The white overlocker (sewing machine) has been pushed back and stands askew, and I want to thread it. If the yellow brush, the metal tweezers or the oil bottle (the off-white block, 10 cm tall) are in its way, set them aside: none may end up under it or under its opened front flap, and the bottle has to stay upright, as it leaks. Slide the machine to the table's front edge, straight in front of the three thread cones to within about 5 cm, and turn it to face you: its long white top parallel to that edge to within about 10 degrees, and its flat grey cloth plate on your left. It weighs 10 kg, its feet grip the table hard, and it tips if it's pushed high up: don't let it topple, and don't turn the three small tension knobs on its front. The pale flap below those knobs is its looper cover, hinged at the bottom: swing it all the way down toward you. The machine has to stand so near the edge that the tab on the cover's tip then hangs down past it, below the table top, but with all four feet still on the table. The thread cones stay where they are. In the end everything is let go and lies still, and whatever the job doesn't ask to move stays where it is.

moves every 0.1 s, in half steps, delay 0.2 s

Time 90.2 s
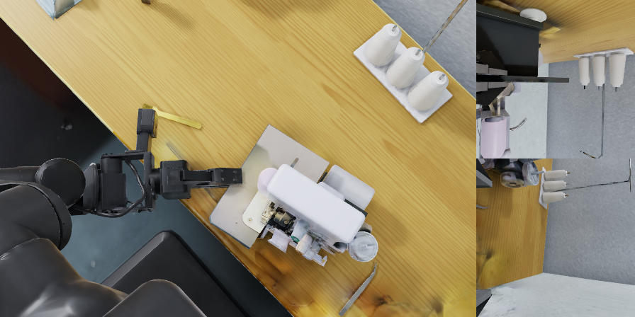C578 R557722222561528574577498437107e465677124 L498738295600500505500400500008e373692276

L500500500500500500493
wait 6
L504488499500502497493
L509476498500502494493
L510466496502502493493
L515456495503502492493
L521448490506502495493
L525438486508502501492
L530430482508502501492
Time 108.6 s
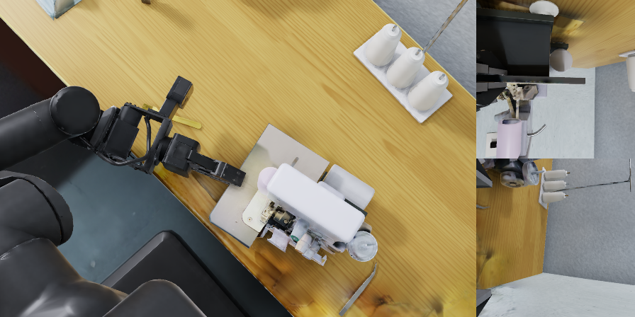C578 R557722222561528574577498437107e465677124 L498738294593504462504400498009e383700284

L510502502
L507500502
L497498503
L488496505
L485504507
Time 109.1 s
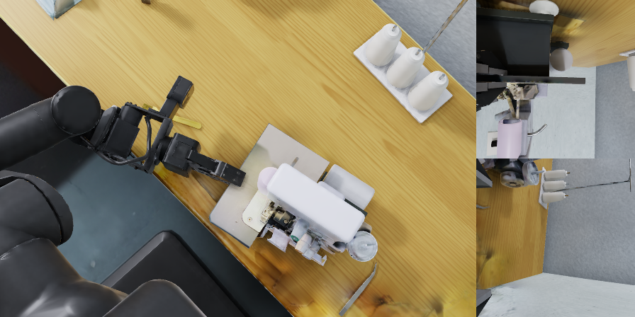C578 R557722222561528574577498437107e465677124 L498738294592504462503400498009e383700284

L484504509
L488502508
L477500510
L477500510
L478496508e487486501
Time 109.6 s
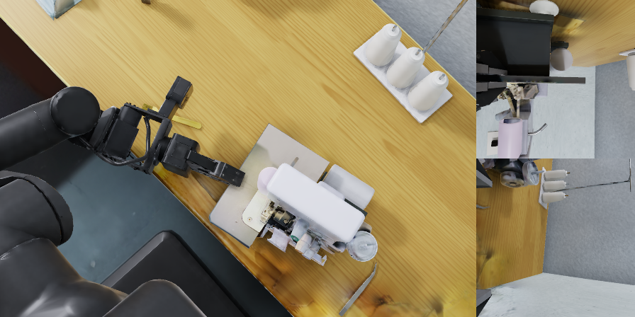C578 R557722222561528574577498437107e465677124 L498738294592503462503400498009e383700284

L485494507500500500492
L485488507502500499492e489490499
L500500500500500500492
L500500500
L490496504
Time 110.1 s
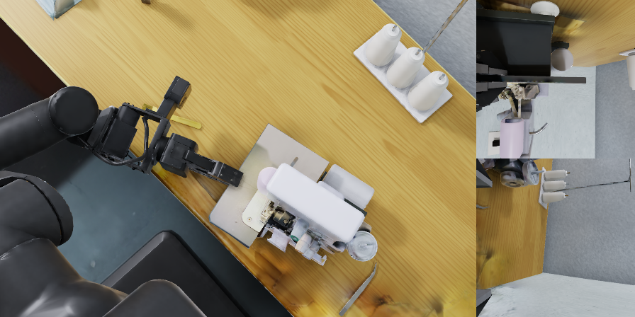C578 R557722222561528574577498437107e465677124 L497738294592503462503400498009e382700284

L485504505
L497506503
L498506504
L500504503
L500504503
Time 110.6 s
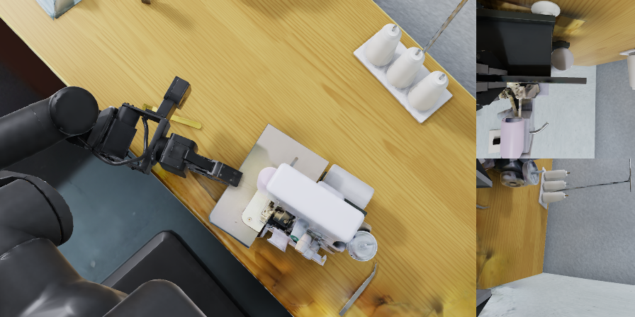C578 R557722222561528574577498437107e465677124 L497738294592502462502400499008e382700284

L500504503
L501504502
L503504500
L503504500
L503504500
L503504500
L503504500
L503504500
L503504500
L503504500
L503504500
L503502500
L503500500
L503498500
L503496500
L503496500
L503498500
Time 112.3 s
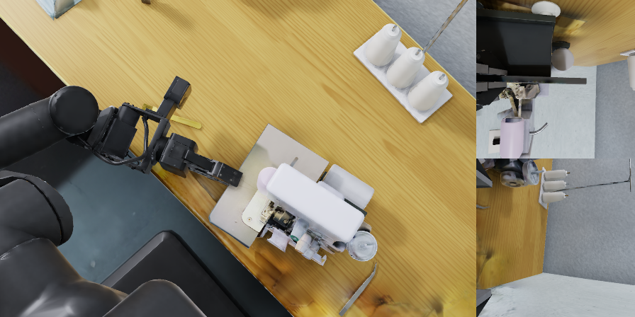C578 R557722222561528574577498437107e465677124 L497738294592503461502400499009e382700285

L503498500
L503496500
L503496500
L501498502
L503498500
L503496500
L503494500
L504494499
L504492499
L506490500
L504490499
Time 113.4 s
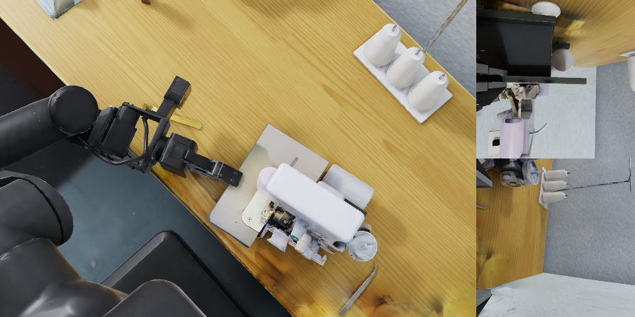C578 R557722222561528574577498437107e465677124 L497738294592503461503400498009e382700285

L504490499
L504490499
L504490499
L504490499
L504490499
L504490499
L504490499
L506490500
L507490502
L507490502
L507490502
L507490502
L507490502
L507490502
L507490502
L507490502
L507490502
L507484499
L507480496500500494492
L508474493499502493492
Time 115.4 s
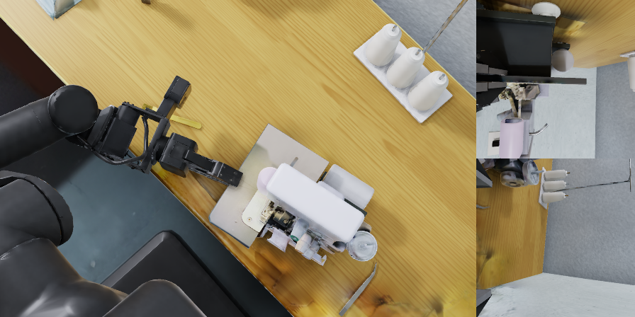C578 R557722222561528574577498437107e465677124 L497738294592504461504400498009e382699285

L508470491498502491492
L508470491498502491492
L508472491496502493492
L509472492495502491492
L509472492495502491492
L508472491496502490492
L508472491498502491492
L509472492496502493492
L509472492496502493492
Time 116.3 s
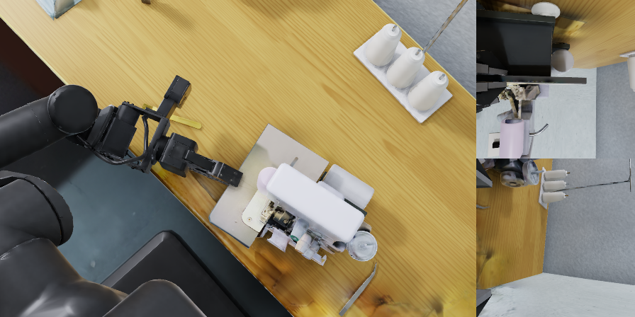C578 R557722222561528574577498437107e465677124 L497738294592505461504400497009e382699285

L509466492496502490492
L512460492497502487492
L513454494497502487492
L515450495495502485492
L515450495495502485492
L515450495495502485492
L515450495495502485492
L515450495495502485492
L515450495495502485492
L515450495495502485492
L515450495495502485492
L515450495495502485492
L518446493495502485492
L519442491497502487492
L522438489498502489492
L522436489498500489492
